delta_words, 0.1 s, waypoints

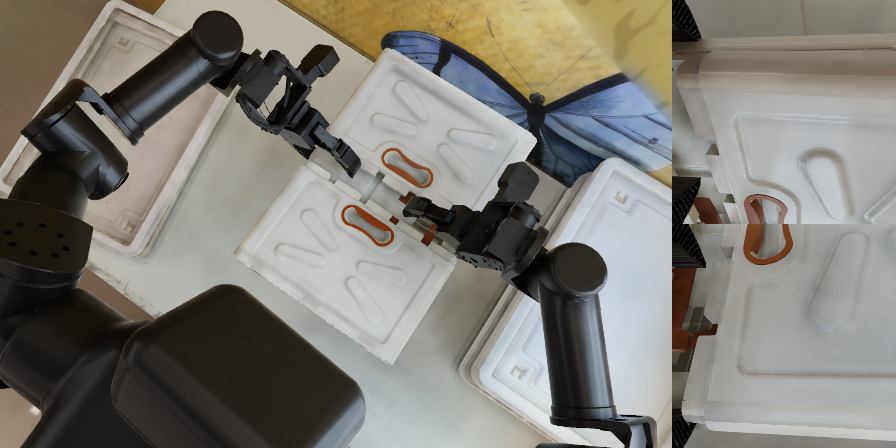R 168 980 179, -32 92 21, 76 38 -53, 105. L 4 987 297, 50 79 -35, 66 -61 -44, 105. Camera 1157, 0 98 19, 100 0 0

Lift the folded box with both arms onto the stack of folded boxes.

R right 56 up 63 near 8 tipaway 2 tipleft 1 close 1 L right 73 up 70 near 21 tipnear 1 tipright 2
